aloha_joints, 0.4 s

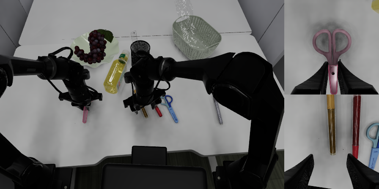R joints 52 117 -74 1 54 31, 232 -18 60, 1 0 -100, 32 -95 1, 57. L joints -25 99 -46 2 40 -26, 246 202 45, -1 1 -100, 1 -100 -1, 17. Camera -114 -1 697, 54 -1 -84, -1 -100 1
[-0.432, 1.735, -0.797, 0.034, 0.703, -0.454, 0.17, 0.914, 2.047, -1.296, 0.019, 0.944, 0.540, 0.57]

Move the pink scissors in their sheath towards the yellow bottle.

[-0.431, 1.748, -0.788, 0.034, 0.680, -0.453, 0.00, 0.908, 2.065, -1.290, 0.019, 0.921, 0.519, 0.37]
